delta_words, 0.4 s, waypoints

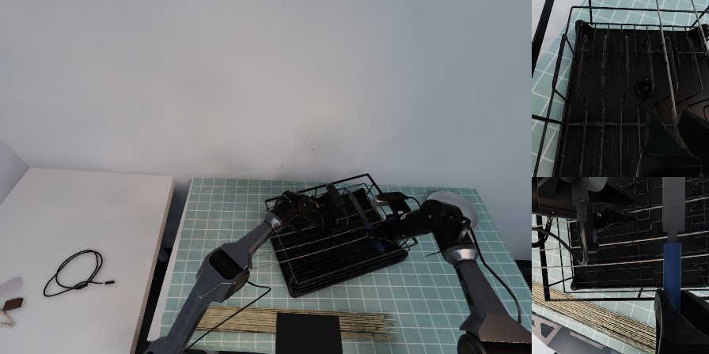R 306 697 358, -28 93 25, 95 23 21, 15. L 219 793 466, 63 75 19, 30 -2 -95, 23. Camera 925, 0 77 63, 100 0 0

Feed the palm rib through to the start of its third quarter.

R tipaway 0 close 15 L up 3 tipaway 0 close 4
